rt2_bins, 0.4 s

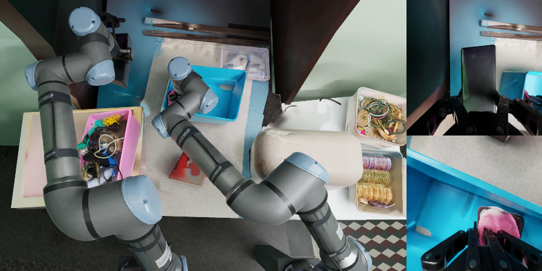R 695 133 52, 0 -4 -100, -25 97 -4, 16. L 785 382 232, 15 0 -99, -1 -100 0, 68. Camera 273 63 1207, 23 0 -97, 1 -100 0

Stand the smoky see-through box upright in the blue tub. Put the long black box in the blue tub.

0 133 122 173 128 128 128 211 128 128 128 128 128 128 175
